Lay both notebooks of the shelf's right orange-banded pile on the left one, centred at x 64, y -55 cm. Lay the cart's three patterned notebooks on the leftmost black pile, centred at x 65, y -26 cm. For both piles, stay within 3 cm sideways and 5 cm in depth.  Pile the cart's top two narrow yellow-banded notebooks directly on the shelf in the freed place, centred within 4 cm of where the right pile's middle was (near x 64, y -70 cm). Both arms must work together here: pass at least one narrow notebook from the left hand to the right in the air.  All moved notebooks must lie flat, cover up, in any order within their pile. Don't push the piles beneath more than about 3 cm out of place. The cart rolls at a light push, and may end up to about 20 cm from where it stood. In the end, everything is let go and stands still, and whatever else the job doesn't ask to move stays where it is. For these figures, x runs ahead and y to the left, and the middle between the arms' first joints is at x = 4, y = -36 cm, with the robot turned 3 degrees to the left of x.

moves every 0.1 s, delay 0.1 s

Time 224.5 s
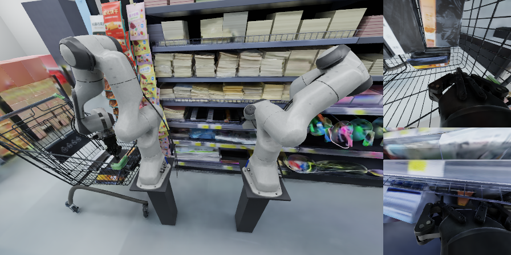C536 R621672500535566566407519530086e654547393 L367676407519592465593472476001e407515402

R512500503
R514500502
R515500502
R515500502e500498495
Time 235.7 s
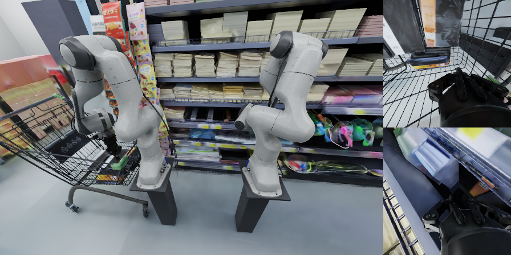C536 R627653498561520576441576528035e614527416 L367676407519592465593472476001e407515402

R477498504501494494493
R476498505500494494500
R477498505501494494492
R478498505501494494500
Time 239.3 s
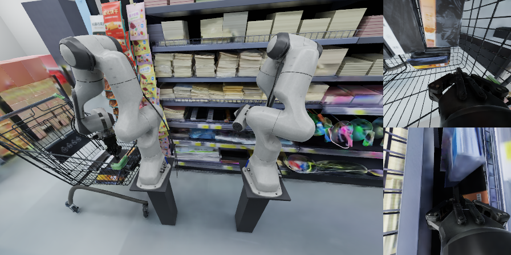C536 R621654500558519579495598480016e612528418 L367676407519592465593472476001e407515402

hold
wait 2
R499499489502502505500
R499499478503503510500
R498499470504505514500
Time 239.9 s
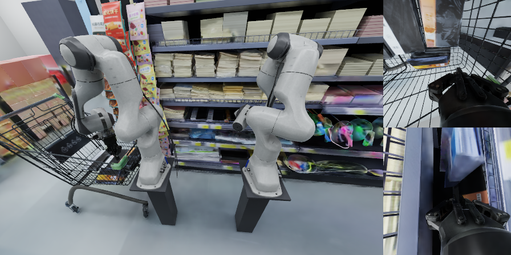C536 R620655498558520579489598483016e613528417 L367676407519592465593472476001e407515402

R499497465504506516500
R501494470502506513500
R502490473502506512494
R503489476502505511494
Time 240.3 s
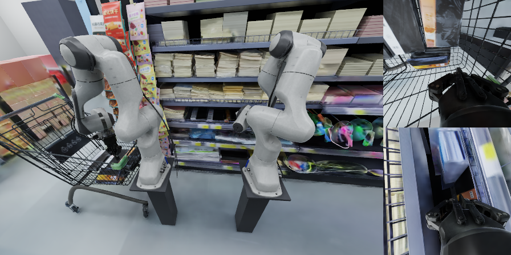C536 R620656492558526577475596487014e613526415 L367676407519592465593472476001e407515402

R503489478502505511500
R503490480501504509500
R503490481501505508500
R503489481501505509500
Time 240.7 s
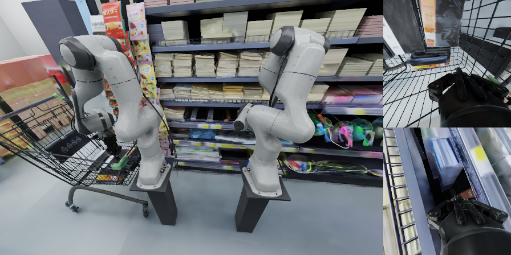C536 R619655489558530576464593491009e610521410 L367676407519592465593472476001e407515402

R503489481501505510500
R503489482501505509500e476480472
R504490484501504505500e480484478
R504492486500503502500
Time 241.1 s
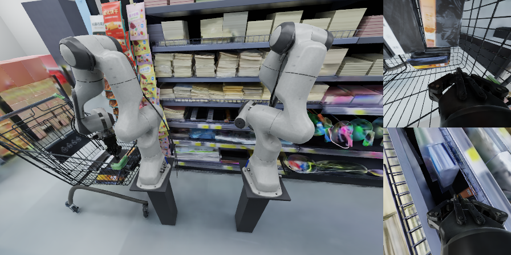C536 R619653486557535575454589494009e607518405 L367676407519592465593472476001e407515402

R503495488
R502496490
R502496491
R502496491
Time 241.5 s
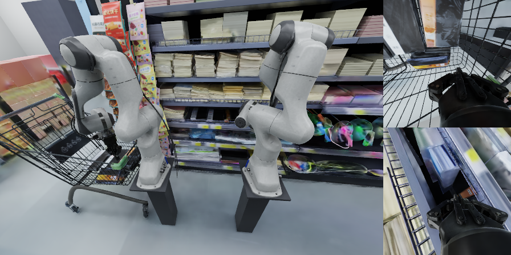C536 R619653485557535574453588495009e605517403 L367676407519592465593472476001e407515402

R502496492
R502496495
R501498497
hold
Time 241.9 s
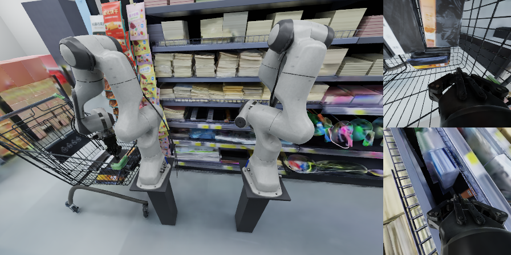C536 R620652483558535573454588494009e603516402 L367676407519592465593472476001e407515402

hold
R499502501
R499502501
R499502501
R499502501
R499502501
R499502501
R499502501
R499502501
R499502501e517504501
Re532507500
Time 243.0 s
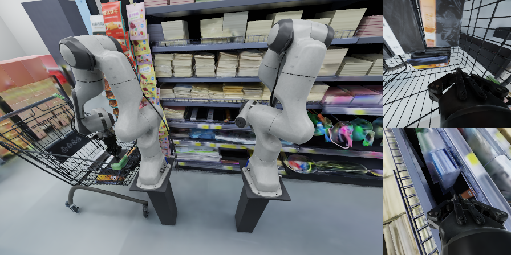C536 R619652483558536573453588495009e606516401 L367676407519592465593472476001e407515402

R502501501e545511498
R504501501e553515497
R503502500e557519496
Re557521495
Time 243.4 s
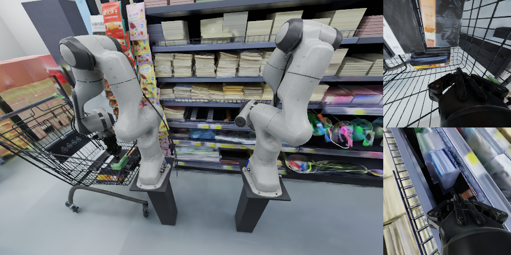C536 R621652483559535573453588495009e614518400 L367676407519592465593472476001e407515402

R498501500e555522492
R497500500e551523490
R497499500e546523489
R498499499
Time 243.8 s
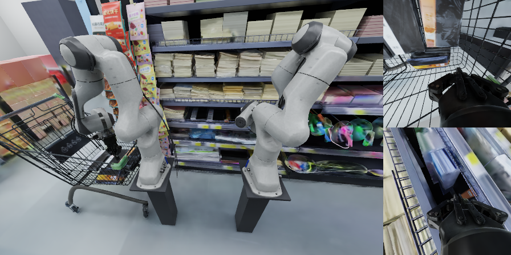C536 R620652484558535573453588495009e628524398 L367676407519592465593472476001e407515402

hold
hold
R500498499
R501497499
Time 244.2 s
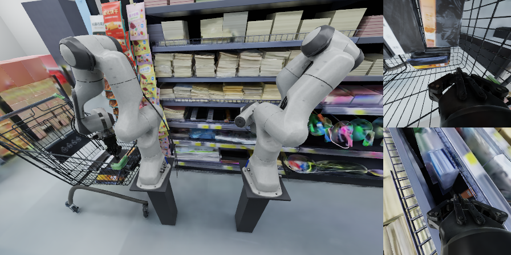C536 R620652484558536573453588494009e635528397 L367676407519592465593472476001e407515402

R502498499
R502498499
R502498499
R502498500
R502499500
hold
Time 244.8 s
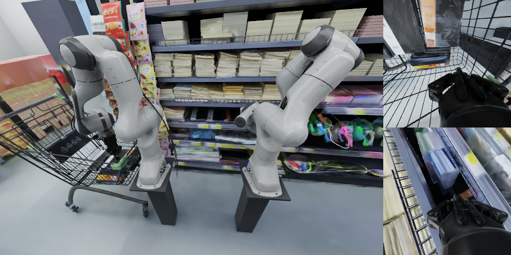C536 R620652483559535573454589494009e635527397 L367676407519592465593472476001e407515402

hold
hold
hold
hold
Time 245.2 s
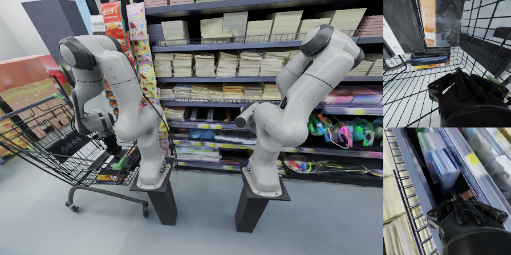C536 R620651483559535573454589495009e634527396 L367676407519592465593472476001e407515402

hold
R499501500503504508500
R499501500506508514500
R500501498507512519496
R501503496506514522500e512503486
R501504494506515524495e515504481
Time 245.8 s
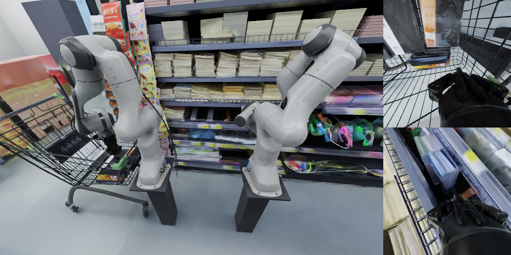C536 R620650483559536572444583505006e635527394 L367676407519592465593472476001e407515402

R501503494506516525500
R502502494506516525500
R503502493505516526500
R504501490505515527490
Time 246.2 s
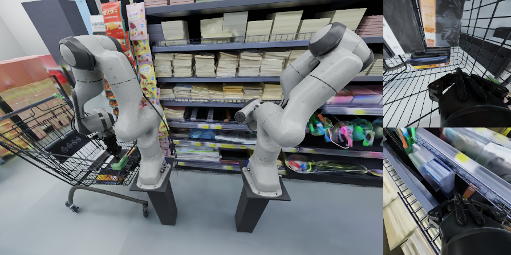C536 R621650482560543567430568519005e638527387 L367676407519592465593472476001e407515402

R505499488505515527495e527513454
R506497485504514528500e525514444
R507495483504514528500
R516492479504512527500
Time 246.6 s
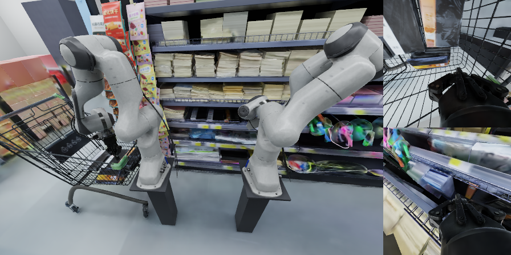C536 R624649478557553563419549532000e642529373 L367676407519592465593472476001e407515402

R524490476504510526500
R521490480503507521500
R526488483502504516500
R528487486502501512500e493516435
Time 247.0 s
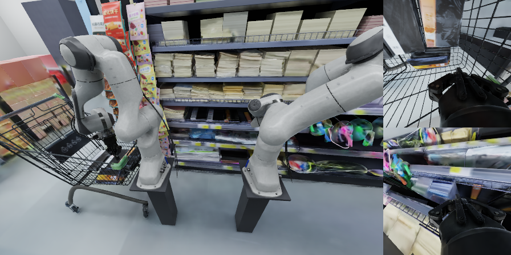C536 R634647470550564559414530541000e642532351 L367676407519592465593472476001e407515402

R533486486501500510500e486512441
R525487492501499507500
R529487493501498504500
R532487494501497502500
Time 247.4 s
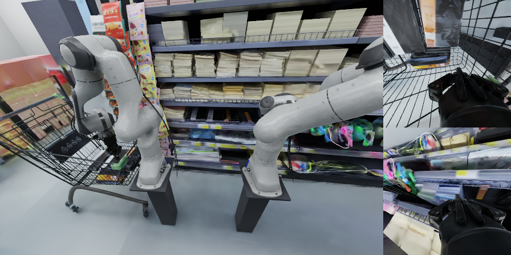C536 R643646465547567558413525542000e638533338 L367676407519592465593472476001e407515402

R539487492501497501500
R531489494501497501500
R534491492501496500500e489504480
R536492491501494499500e491505481
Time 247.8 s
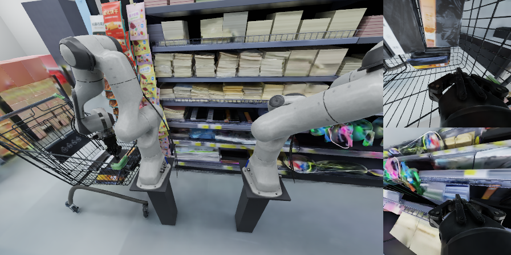C536 R651643462547566559412525541000e635534332 L367676407519592465593472476001e407515402

R542492489501492498500
R534494491500494499500
R536494490500493498500
R538494491500491497500
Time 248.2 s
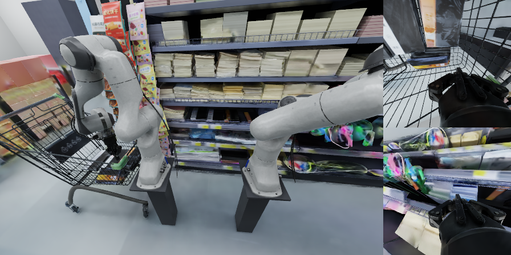C536 R662642458545565562411528536000e632535328 L367676407519592465593472476001e407515402

R544493489500490496500e504519482
R550494489501490496500e509525479
R552493490502489496500
R551492493503489497500
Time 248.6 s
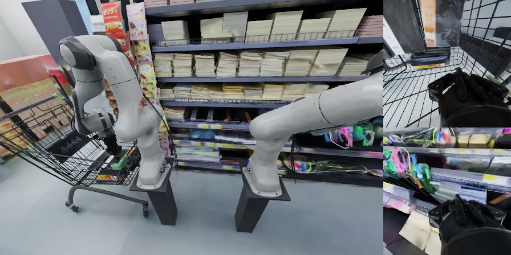C536 R674642453543564564410532528000e632537325 L367676407519592465593472476001e407515402

R537493498504491498500e515535479
R536494503505491498500e520541480
R537496507506491498500
R543498508507490498500
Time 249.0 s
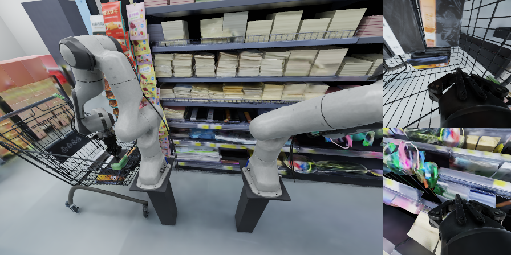C536 R686641449541562567409536522000e634543321 L367676407519592465593472476001e407515402

R534498510507492499500
R537499512508491499500e527550490
R539501513509490498500e529555492
R546502513510490498500
